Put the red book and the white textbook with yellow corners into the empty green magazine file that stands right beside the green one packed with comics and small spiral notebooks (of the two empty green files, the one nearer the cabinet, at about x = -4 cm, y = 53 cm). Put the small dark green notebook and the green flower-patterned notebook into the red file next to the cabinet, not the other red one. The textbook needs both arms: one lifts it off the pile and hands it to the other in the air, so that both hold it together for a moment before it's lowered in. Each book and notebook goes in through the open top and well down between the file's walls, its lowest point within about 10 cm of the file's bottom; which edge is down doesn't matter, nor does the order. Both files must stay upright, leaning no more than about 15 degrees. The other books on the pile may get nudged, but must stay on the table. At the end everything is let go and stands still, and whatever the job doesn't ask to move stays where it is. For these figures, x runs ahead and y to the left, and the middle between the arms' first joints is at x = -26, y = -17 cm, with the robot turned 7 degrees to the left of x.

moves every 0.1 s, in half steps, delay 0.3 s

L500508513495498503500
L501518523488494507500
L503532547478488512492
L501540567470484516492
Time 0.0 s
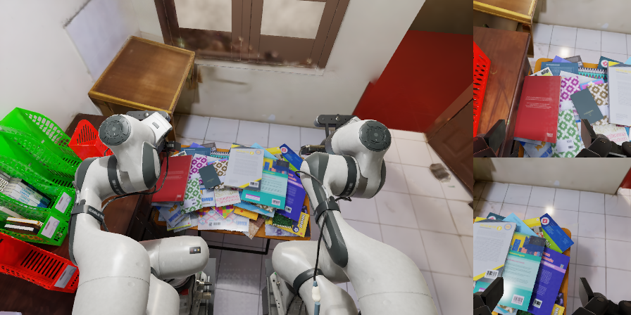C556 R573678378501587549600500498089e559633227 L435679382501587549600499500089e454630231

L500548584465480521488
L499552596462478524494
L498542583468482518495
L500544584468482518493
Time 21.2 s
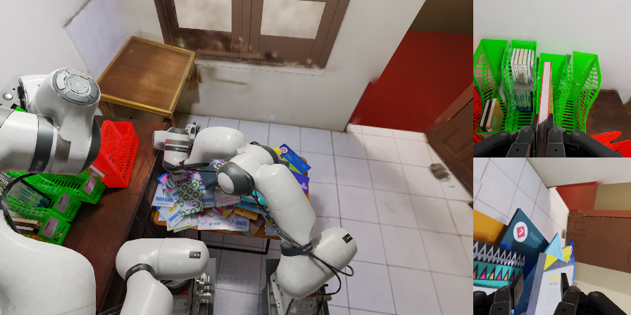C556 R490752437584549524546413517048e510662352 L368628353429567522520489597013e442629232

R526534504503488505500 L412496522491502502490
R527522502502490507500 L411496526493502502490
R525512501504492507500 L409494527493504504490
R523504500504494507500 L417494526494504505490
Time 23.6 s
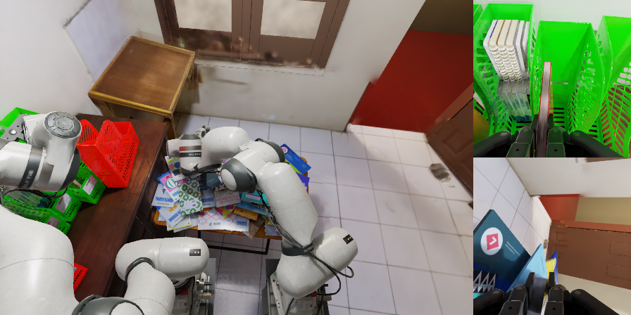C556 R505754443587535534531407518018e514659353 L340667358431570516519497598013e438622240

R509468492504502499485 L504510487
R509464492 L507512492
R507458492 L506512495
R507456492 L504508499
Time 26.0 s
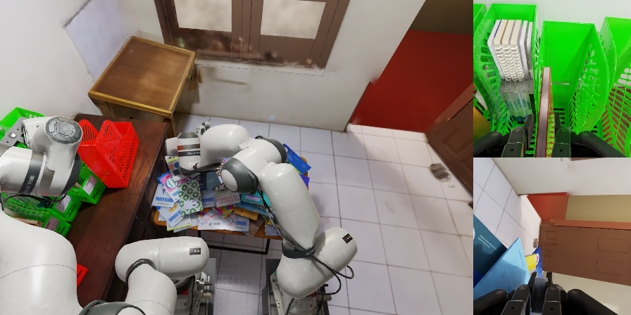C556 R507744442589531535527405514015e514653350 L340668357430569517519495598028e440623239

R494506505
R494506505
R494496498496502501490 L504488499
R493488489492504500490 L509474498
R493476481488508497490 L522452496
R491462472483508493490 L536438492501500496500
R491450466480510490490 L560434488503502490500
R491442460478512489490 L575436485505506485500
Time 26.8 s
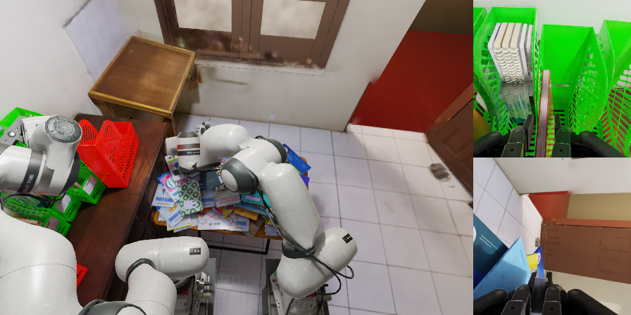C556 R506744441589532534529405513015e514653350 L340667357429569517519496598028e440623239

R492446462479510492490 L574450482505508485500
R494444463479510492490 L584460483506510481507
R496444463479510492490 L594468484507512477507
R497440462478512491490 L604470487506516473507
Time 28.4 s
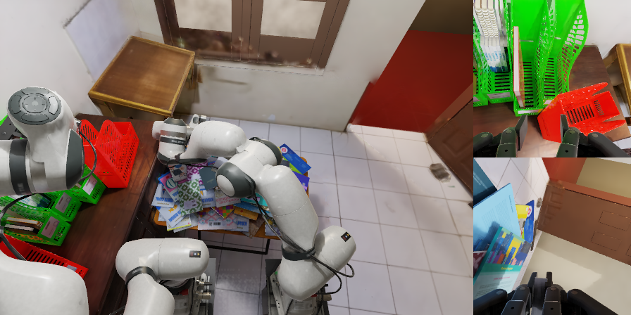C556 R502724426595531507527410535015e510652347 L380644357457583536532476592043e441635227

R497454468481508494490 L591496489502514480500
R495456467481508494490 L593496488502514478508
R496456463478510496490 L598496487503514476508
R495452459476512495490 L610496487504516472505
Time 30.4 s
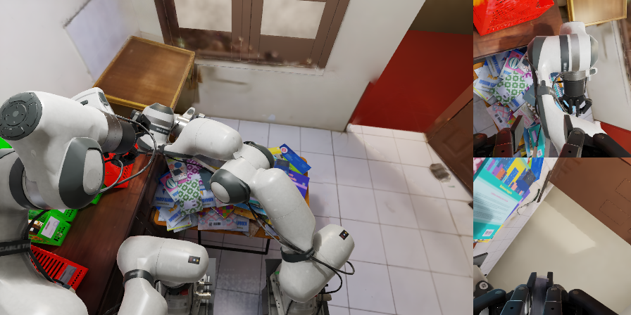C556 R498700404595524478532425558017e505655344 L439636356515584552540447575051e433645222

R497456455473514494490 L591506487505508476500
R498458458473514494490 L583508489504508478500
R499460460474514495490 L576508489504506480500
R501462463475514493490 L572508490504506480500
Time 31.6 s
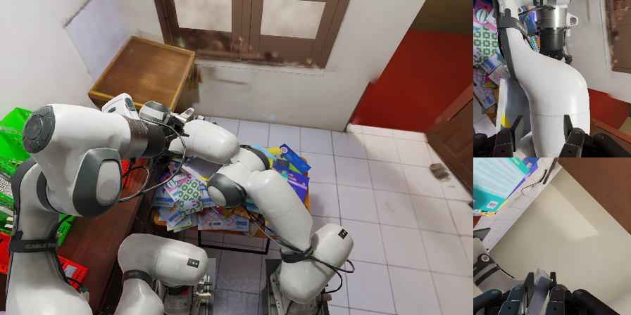C556 R496694397593519469535432564023e503659343 L463635354538577551537437568051e428649221

R504468472479510494490 L532508491500500492500
R505470474479510494490 L526508491500498494500
R505470474479510494490 L523508492498498493500
R505472474479510494490 L523508492498498493500
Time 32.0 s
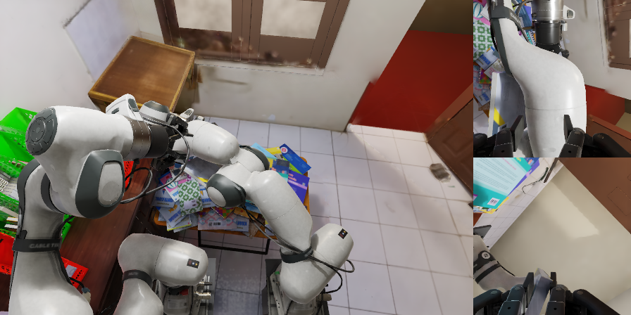C556 R495693396593518468536433565024e503659343 L466634354541576551536435567051e428650220

R505474476481508494490 L523508492498498493500
R503478482482506497490 L519508493
R502482486486504498473 L512506495
R501488490490502499472 L505504497
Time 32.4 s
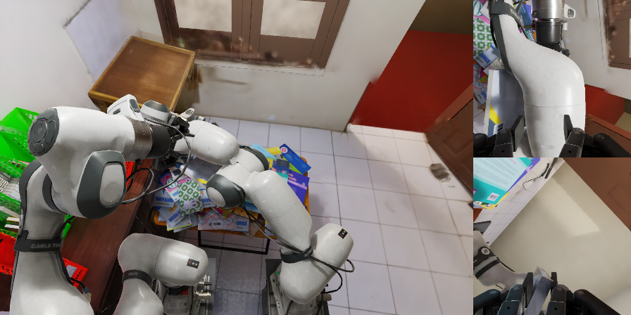C556 R495692395593517466536434566026e502660343 L467634354541575551536435567051e428650220

R502490494492500500472
R503492497
R502494499
R502494501
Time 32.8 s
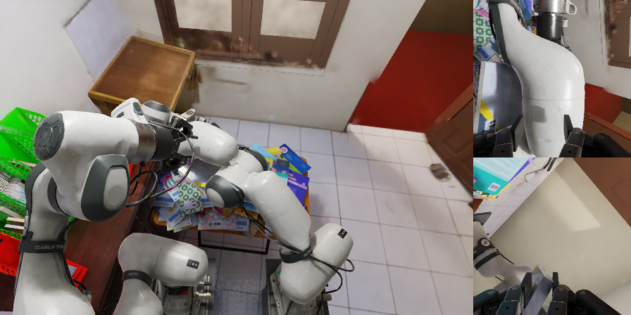C556 R495690393592514463537437568029e502661343 L470635353542575551534435568051e427651220

R502496501
R502496501
R502496501
R502496501
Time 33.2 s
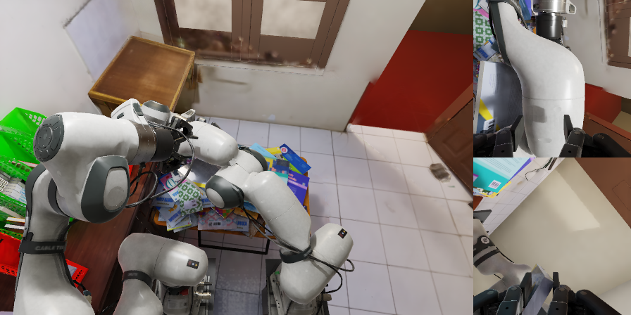C556 R495690392592513463537438569030e502661343 L470636353543575551534434568051e426652220

hold
hold
hold
hold
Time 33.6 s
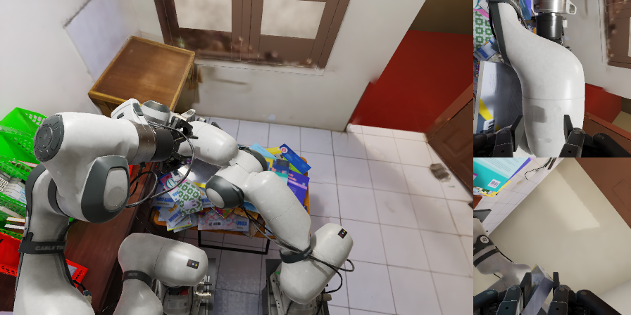C556 R495690392592513463537438569030e502661343 L470636353543575551534434568051e426652220

R502500501505500497490
R502500501507502496490
R500500500516502494490
R500500500524504490490
R498502499531504488490
R498508501539504489490
R496516507545502488490
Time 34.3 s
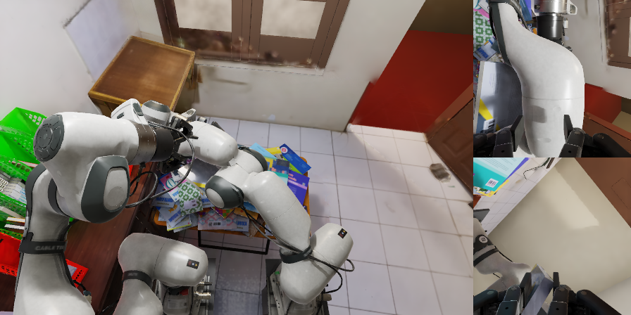C556 R496689392592512462536437569030e501661343 L470636353543575551534434568051e426652220

R495524511551500488490
R495532517557500490490
R494536519562498489490
R494538521564498490472
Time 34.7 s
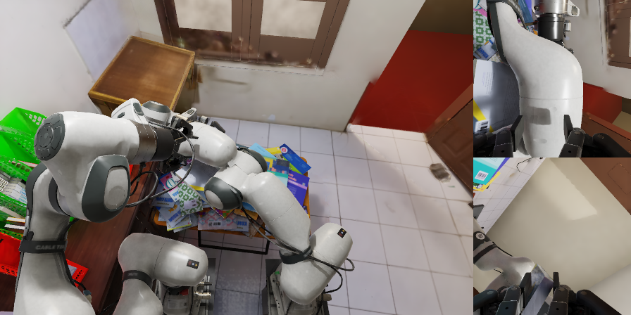C556 R496685390591507459533430564030e501661343 L470636353542575551534435568051e427651220

R494540521563498491473
R494542521563498491474
R496544522563498491474
R495544524563498491474
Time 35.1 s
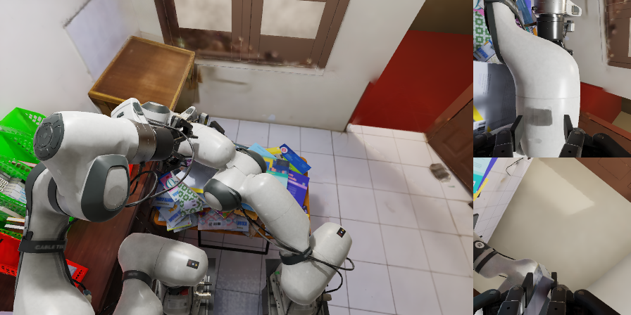C556 R496684390591505459528419552026e500662342 L470635353542575551534434568051e427651220

R497544524563498491490
R496544526563496491490
R495546526562496493490
R495546526555494497490
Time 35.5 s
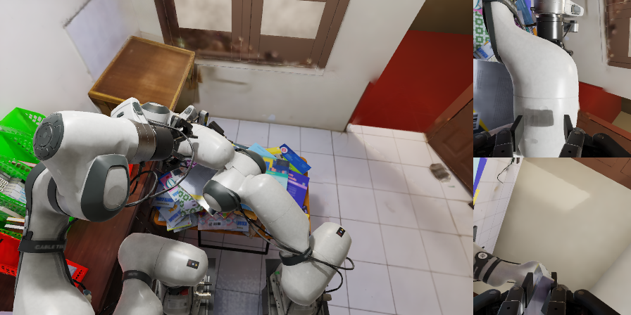C556 R496684389591504459522410538026e500662342 L470635353543575551534434568051e427651220

R496548528546494501490
R496548528538492505490
R497548530536492506490
R497548530533492508490
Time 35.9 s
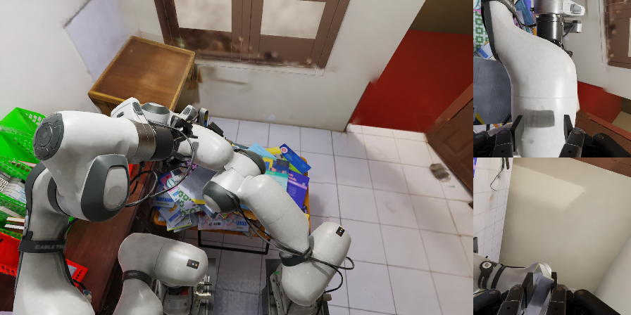C556 R496683389591504458516405525026e500662341 L470635353543575551534434568051e427651220

R497548530533492508490
R498544529532492505490
R500534527530494503490
R503524524529496500490
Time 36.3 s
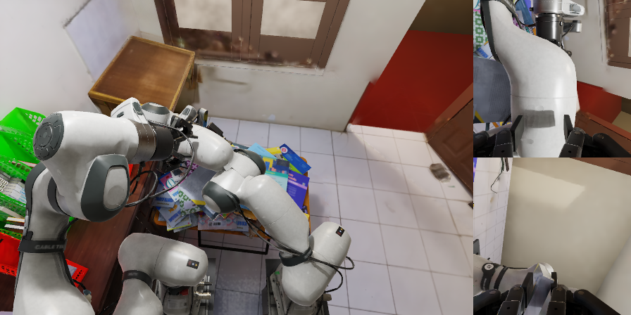C556 R496685389591505459516404523026e500662341 L470635353543575551534434568051e427651220

R503516518526496497490
R503508511522498496490
R501502504516500494490
R500500500512500495490
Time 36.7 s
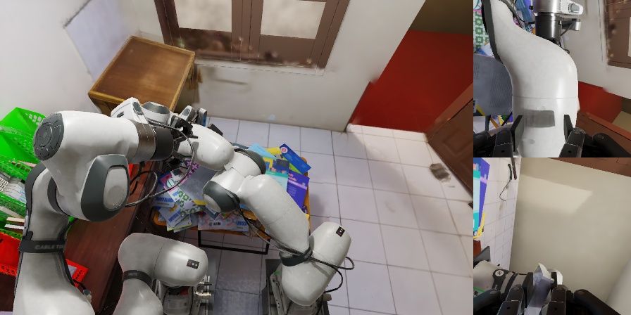C556 R495689391591511461520404518026e500661342 L470635353543575551534434567051e427651220

R499500498507500496490
hold
hold
hold
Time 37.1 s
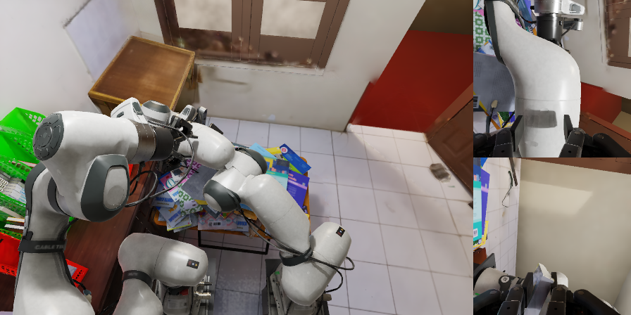C556 R496689393592513462519402512026e500660342 L469635354542575551534434568051e427651220

hold
hold
hold
hold
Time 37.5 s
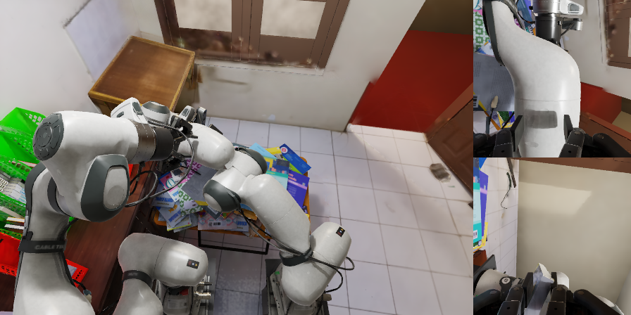C556 R496690392592513463518402510026e500660341 L469635354542575551534434568051e427651220

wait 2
R501504498495502503490 L489494495500504500500
R503508497492504506490 L478488489500508500500
R504516493484508512490 L474486490502510501500
R505522489477512516490 L471484492502510501500
R508528486471516521490 L474490495502512501500
R507532483467518521490 L475496499501516502500
R508534479464520523490 L477500501501520502500
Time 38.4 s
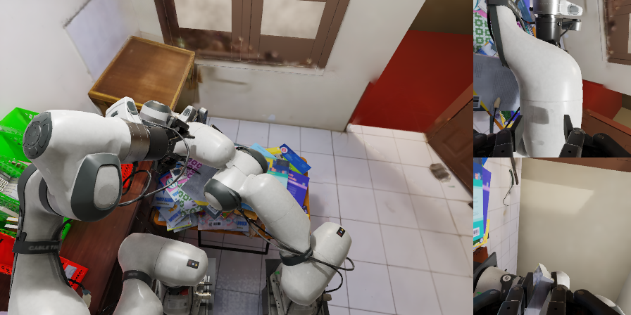C556 R496691392591514461521403513026e501660342 L467634353545574550536434566051e426651220

R507536477462520522490 L480504504499522502500
R506538473460522522490 L483506509499524502500
R505538470461522520490 L484510512499524502500
R507536471459524517490 L486514513499526504500
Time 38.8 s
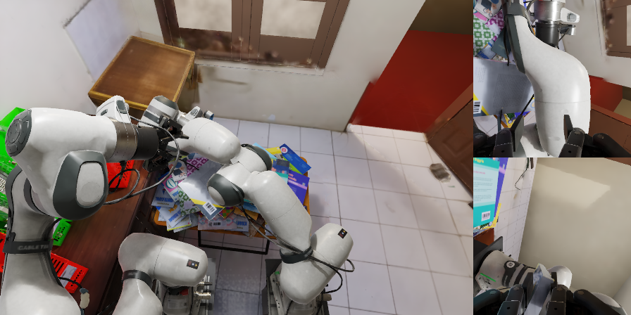C556 R498694390587517453531408523026e504660345 L464634352548573548539433563051e424651221

R507534471459524517490 L486518513501526504500
R507534471459524517490 L485522514501526504500
R506534473461524518490 L487524515501526504500
R505530474461524520490 L489528516501526502500
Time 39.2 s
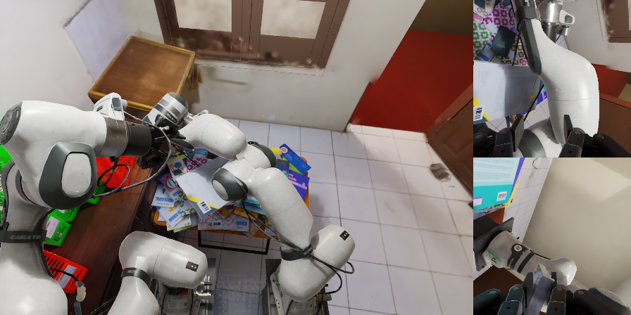C556 R499701386578519441545418534026e508661349 L460636354554573542547433557051e418650224

R507526477461524520490 L492532514501528502500
R506524479461526520490 L494536515499528502500
R506522479463526520490 L495540515499528504500
R503520482464526523490 L497544516501528504500
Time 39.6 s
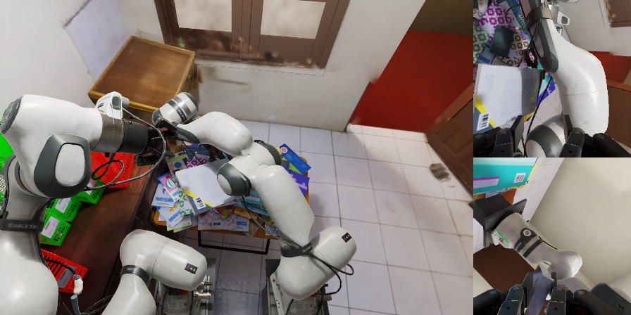C556 R500706383569516429558429541026e512664353 L458640356558573536554433550051e413648227

R503518482464526523490 L499548516501526504500
R502516486468526524490 L499550516501526502500
R502516486467526526476 L501554517501526502500
R501514488472524525478 L502552515501526502500
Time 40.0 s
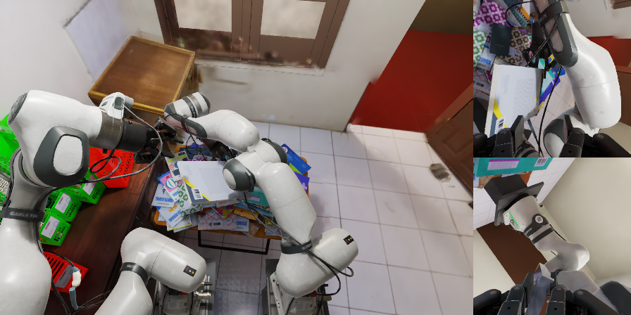C556 R500709380559512420569441542025e516666357 L457644358561573529560433544051e409647231

R501516490476522524480 L504548514501524502500
R498516491479518521483 L505540512501520502500
R497514495486514513485 L506528508501514502500
R495510494488510511485 L505524506501512502500
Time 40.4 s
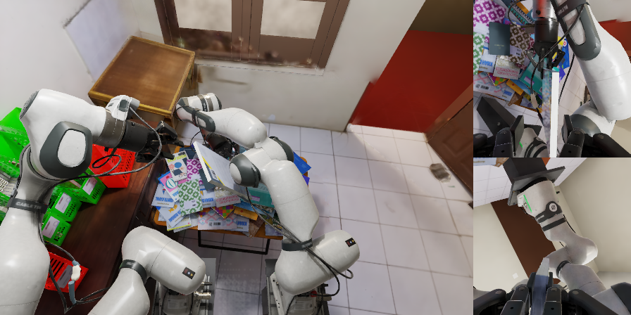C556 R501710378546506411582458539016e522666360 L456652361564574521566433534051e404645235

R495510494491510510485 L505522506501510502500
R495510494490510512490 L505524506501510502500
R497510495490512512490 L505526506501512502500
R499508496488512511490 L507526506501512502500
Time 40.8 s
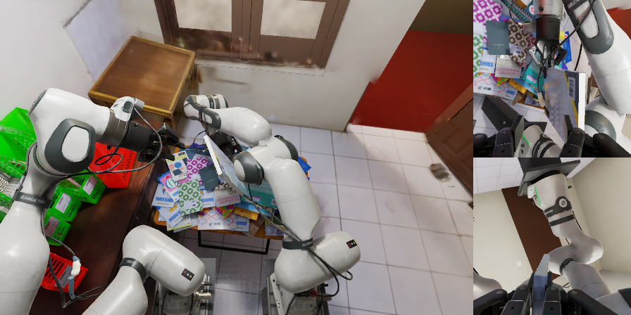C556 R501711377540504408587466536015e525666362 L456656362566574516568433530051e401644238

R501506496491510510490 L507522506499510502500
R502504499494508507490 L507516504499508502500
R501504498495506503490 L506512502
L506508502
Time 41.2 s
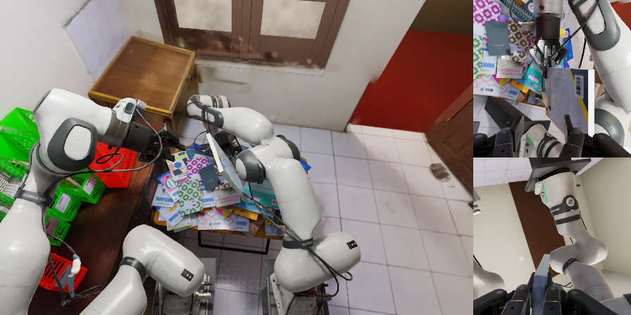C556 R500712377535502406590472533015e526666362 L456659363566574514569433526051e400644239

L504506501
L504506501
L504506501
L504504499
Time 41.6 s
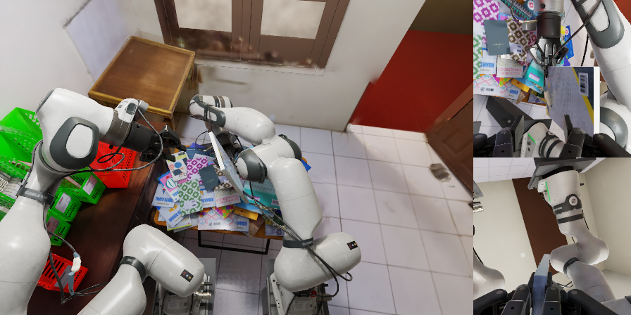C556 R500713377533501406591475532015e528666363 L456660363566574512570433525051e399643240

L504502499
hold
hold
hold
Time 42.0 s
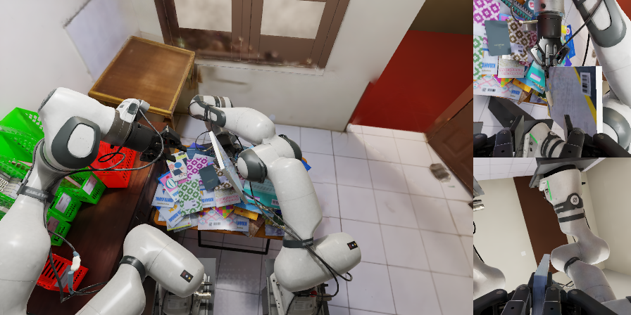C556 R500713376533500406592476532015e528666363 L456661363566575512571434524051e399643241

hold
hold
hold
hold
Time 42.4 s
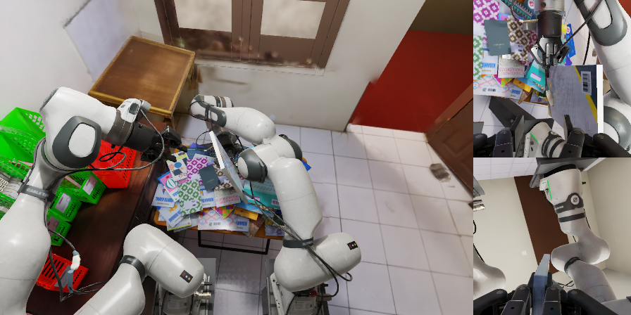C556 R501713376532500405592475531015e528666363 L456661363565575511571434524051e398643242

hold
hold
hold
hold
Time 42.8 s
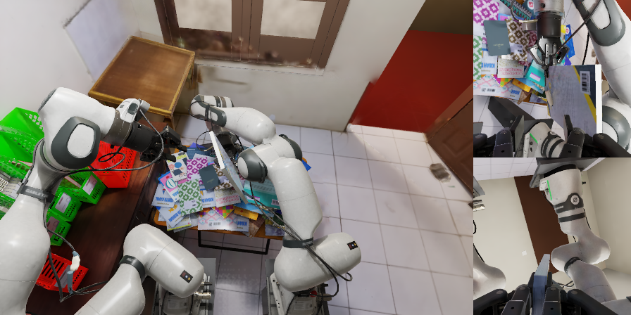C556 R501713376532500405592475531015e528666363 L456660363566574512571434524051e398644241

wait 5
R499500502501500498490
R499498502502500494490
R498498501500502485490
R498496501500504479490
R498496499499504475490
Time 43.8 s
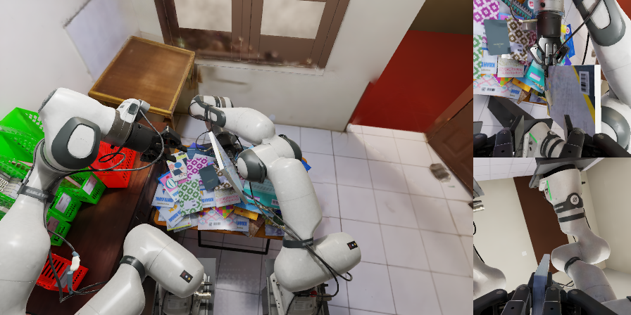C556 R500713376532500405591474531015e528666363 L456661363566574512571434524051e398644241

R500494500498504472490
R502492501496502470490
R502490501497502468490
R502488501495502467490
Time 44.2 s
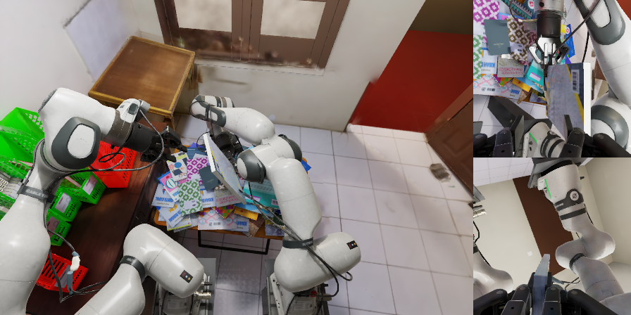C556 R500713376529499404589465528015e528667363 L456661363566574512571434524051e398644241

R501488502495502467490
R501488502495502469490
R503488503496502470490
R503490503496500478490
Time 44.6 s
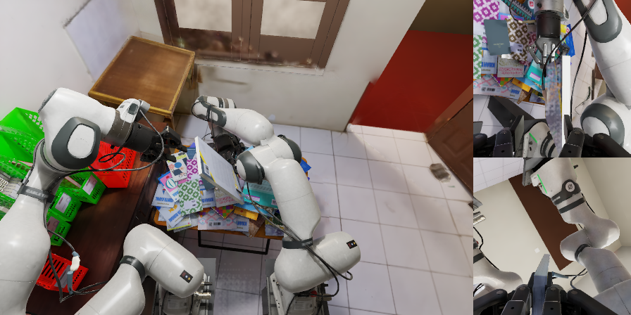C556 R499713376526495404583451525015e527668363 L456661363566574512571434524051e398644241

R503490503495498488490
R504490501495496494490
R504490501494496498490
R504490501494496500490
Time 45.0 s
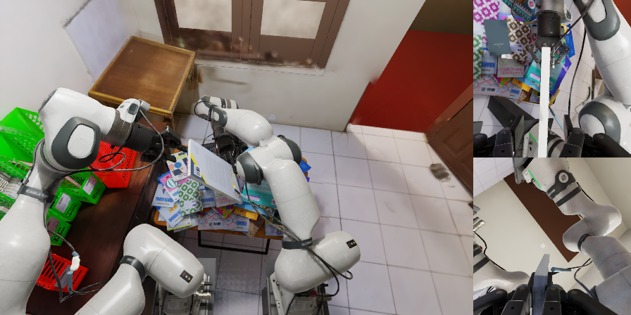C556 R499713376522492403577440523015e527669363 L456661363566574512571434524051e398644241

R504490501494496500490
R503494503
R501498502
hold
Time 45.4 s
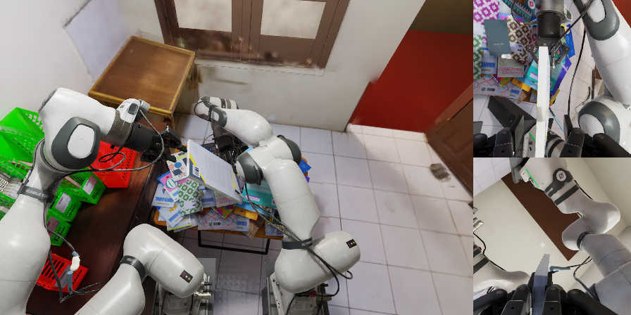C556 R499712376523491403575438524015e527669363 L456661363566574512571434524051e398644241

hold
hold
hold
hold
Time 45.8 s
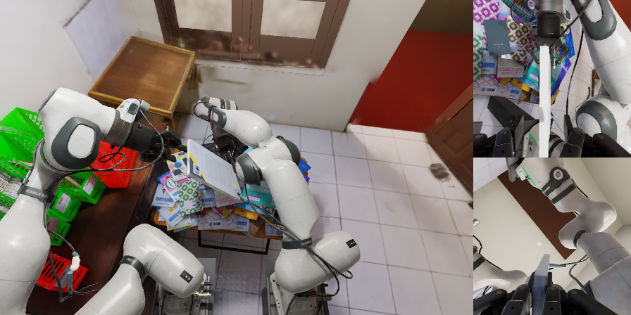C556 R499711376524489404575439525015e527670363 L456660363566574512571434524051e398644241

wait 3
L504506501
L508512500
L518524501
L525534501500498500500
L529538502
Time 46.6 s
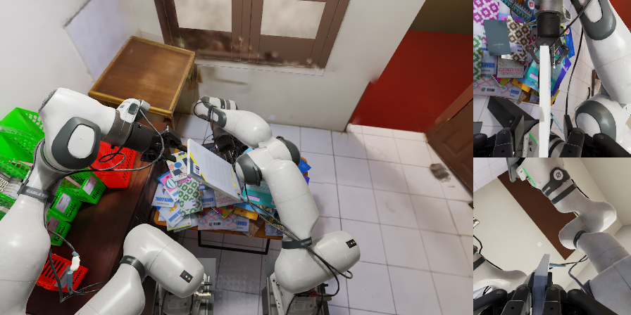C556 R499711376524489404575439525015e527671363 L457661363566574512571434524051e398644241

L529538502
L525534501
L516522501
L513518500
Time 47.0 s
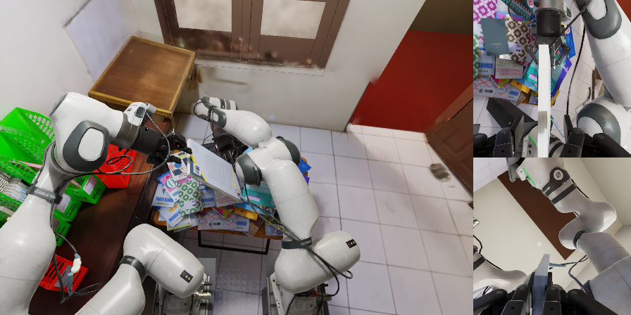C556 R499711376524489404575439525015e527671363 L460664364566574512571434524051e398644241

L510514501
L510514501
L510516501
L511516499
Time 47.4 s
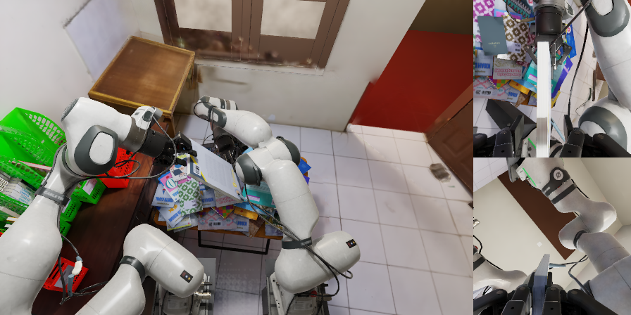C556 R499711376524489404575439525015e527671363 L463669364566575512571434524051e398644241

L511516499
L506512500
L502506499
hold
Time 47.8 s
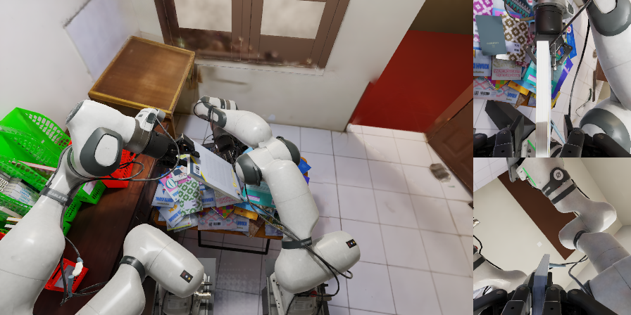C556 R499711376524489404575439525015e527671363 L465671365566575512571434524051e398644241

hold
L498500499500498500460
L498500499500498500460
L500500500500498500460
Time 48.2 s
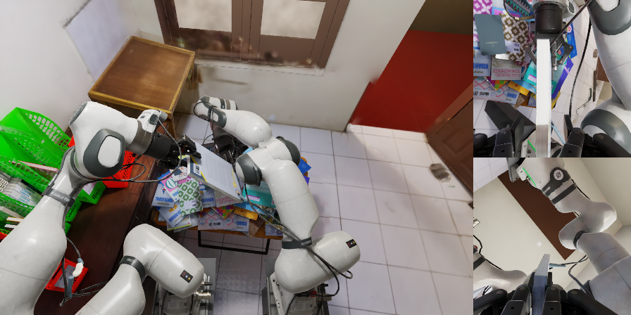C556 R499711376524489404575439525015e527671363 L466672365565575512571434524051e398644241

L501500498500500500461
L502500499501500498471
L502500499501500498480
L502500499501502498485
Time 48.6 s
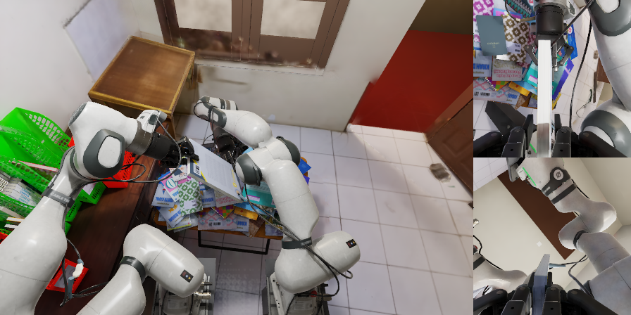C556 R499711376524489404575439526015e527671363 L465672365565575513571434525024e399644240

L502500499501502498486
L502500499501502498486
hold
hold
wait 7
